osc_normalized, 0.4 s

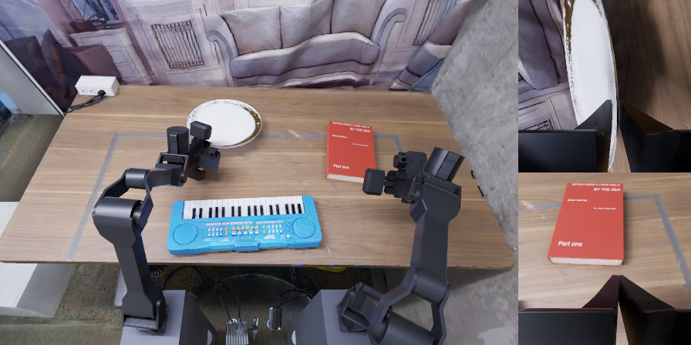R 309 -364 178, 72 -6 -69, -10 -99 -2, 0. L 509 148 71, 81 -35 -47, -44 18 -88, 4. Camera -114 10 822, 56 -3 -83, -1 -100 3

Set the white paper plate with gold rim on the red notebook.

[0.000, 0.000, 0.000, 0.000, 0.000, 0.000, 0.99, 0.005, 0.002, 0.147, -0.039, -0.093, -0.003, 1.00]
